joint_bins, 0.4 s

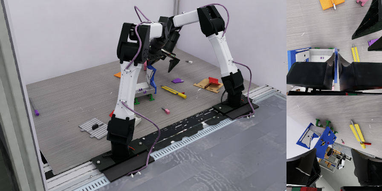R joints 4 124 101 -73 -38 31, 356 -157 107, -13 61 -78, -51 -71 -48, 89. L joints -56 115 101 -43 -33 -38, 333 -60 159, 71 -10 -69, -14 -99 0, 8. Camera -726 720 745, 71 -50 -50, -58 -82 0

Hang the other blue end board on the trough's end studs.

133 111 104 146 204 69 231 127 126 131 124 127 128 112
